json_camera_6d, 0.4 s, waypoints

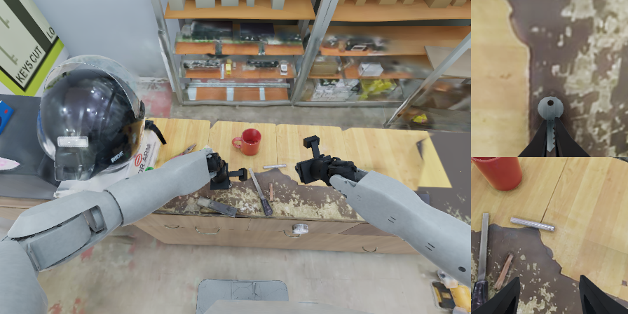R 237 32 804, -20 -8 98, 95 -28 17, 51. L -43 110 939, 19 45 87, 0 89 -45, 7. Base. Head 0 62. Camera 892, 1 -48 -88
{"right": {"position": [0.237, 0.032, 0.804], "rotation": [-0.256, -0.957, -0.132, 0.946, -0.277, 0.168], "gripper": 0.051}, "left": {"position": [-0.043, 0.110, 0.939], "rotation": [0.981, -0.089, -0.173, 0.001, 0.891, -0.455], "gripper": 0.007}, "base": [0.000, 0.000, 0.000], "head": [0.000, 1.081]}

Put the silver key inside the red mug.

{"right": {"position": [0.237, 0.032, 0.804], "rotation": [-0.257, -0.957, -0.133, 0.946, -0.277, 0.168], "gripper": 0.052}, "left": {"position": [-0.035, 0.072, 0.900], "rotation": [0.987, -0.077, -0.144, -0.002, 0.876, -0.483], "gripper": 0.000}, "base": [0.000, 0.000, 0.000], "head": [0.000, 1.081]}
